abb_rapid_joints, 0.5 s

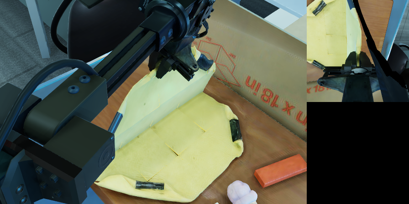R joints 18 4 -2 19 83 9, 299 149 171, -5 32 -95, -10 94 32, 9. Camera 10 -160 570, 44 49 -75, 75 -66 0
MoveAbsJ [18.0,4.4,-1.9,19.3,83.2,9.3], vmax, fine, tool0;
g_MoveTo 8.8;

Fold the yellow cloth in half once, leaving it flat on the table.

MoveAbsJ [4.8,5.3,9.6,24.2,76.3,-6.0], vmax, fine, tool0;
g_MoveTo 0.0;
